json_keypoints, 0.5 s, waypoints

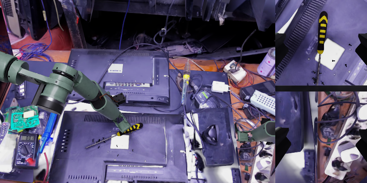R 400 -456 123, 24 1 -97, -2 -100 -1, 75. L 429 1 197, 18 -33 -93, -84 -54 3, 75. Camera 11 -75 967, 56 3 -83, 6 -100 0
{"right": {"points": [371.3, -456.9, 239.6, 401.3, -408.2, 123.8, 399.7, -503.6, 122.6]}, "left": {"points": [407.5, 40.7, 307.8, 388.7, -24.9, 198.2, 468.8, 26.9, 195.0]}}

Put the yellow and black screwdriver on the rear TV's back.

{"right": {"points": [372.2, -459.9, 240.6, 402.3, -411.2, 124.8, 400.6, -506.6, 123.6]}, "left": {"points": [412.9, 16.8, 250.6, 392.9, -48.7, 141.1, 477.4, -4.4, 140.8]}}
